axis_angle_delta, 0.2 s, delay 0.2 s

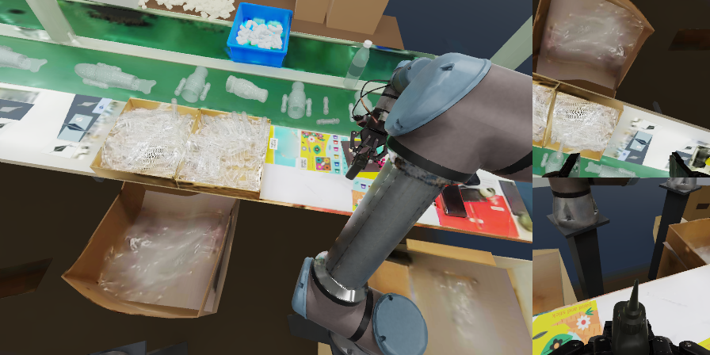R 435 -454 107, -55 45 -71, 63 77 0, 31. L 373 365 430, 49 -1 -87, 0 100 -1, 87. Camera 73 -3 757, 47 -18 -86, -21 -97 9

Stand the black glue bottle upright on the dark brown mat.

right position: 7.0 -7.2 -2.3; rotation: 0.00 0.00 -1.00 29.3; gripper: 0.0
left gripper: 8.8
